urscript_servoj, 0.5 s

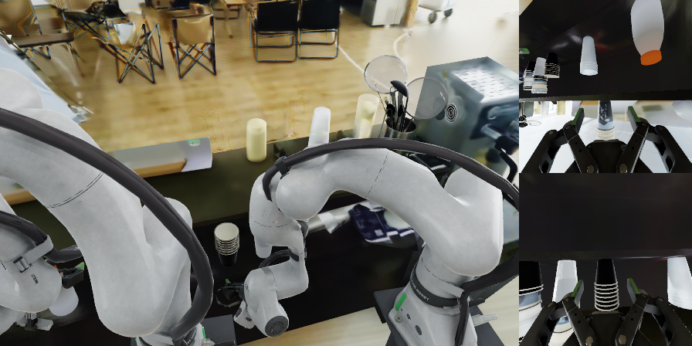R joints 55 78 7 -102 -133 114 -4, 378 107 62, 86 18 -47, -20 98 0, 90. L joints 75 25 -3 -147 -86 120 -8, 300 587 340, 83 -27 -49, 31 95 0, 90. Camera -462 205 1209, 76 -15 -63, -18 -98 1
servoj([0.9546, 1.3602, 0.1207, -1.7787, -2.3252, 1.9820, -0.0624]) # right
rq_move(1) # right
servoj([1.3006, 0.4374, -0.0558, -2.5611, -1.4937, 2.1004, -0.1312]) # left
rq_move(2) # left

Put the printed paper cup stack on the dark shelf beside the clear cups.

servoj([1.2094, 0.2985, -0.1544, -2.5959, -1.6036, 2.1339, -0.2579]) # left
rq_move(0) # left
